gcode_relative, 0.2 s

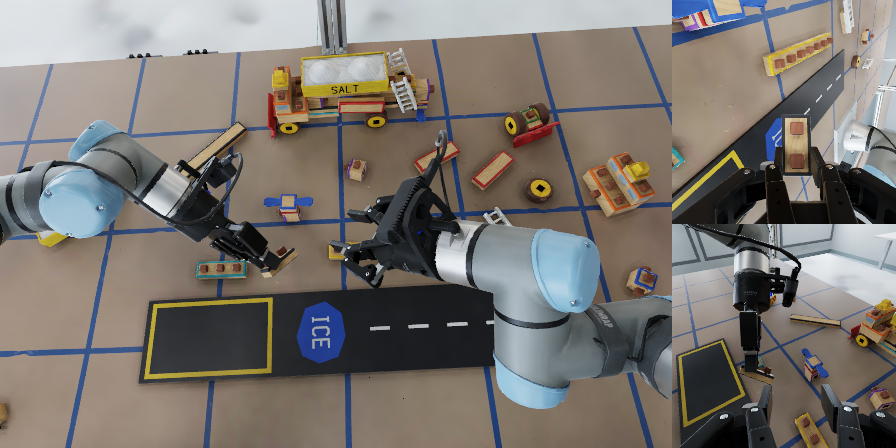R 440 -17 216, 41 71 -57, 87 -50 0, 51. L 430 119 120, -38 -68 -63, -20 -60 77, 31. Camera 197 -27 807, 40 4 -92, -3 -100 -6

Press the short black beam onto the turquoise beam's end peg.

T1 G91 G1 X0.0 Y0.0 Z0.0 A0.0 B0.0 C0.0 S50.5
T2 G91 G1 X-0.8 Y4.3 Z-3.8 A-0.4 B-2.9 C-1.9 S0.4
